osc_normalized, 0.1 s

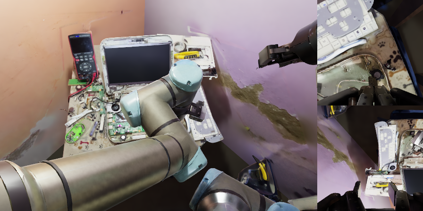R 359 -340 361, 38 0 -93, 0 100 0, 50. L 343 -124 49, 0 0 -100, -92 40 0, 0. Camera 71 6 767, 44 -13 -89, -14 -99 8

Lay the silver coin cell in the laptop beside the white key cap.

[0.000, 0.000, 0.000, 0.000, 0.000, 0.000, -0.14, -0.007, -0.002, -0.001, 0.000, 0.000, 0.000, 1.00]
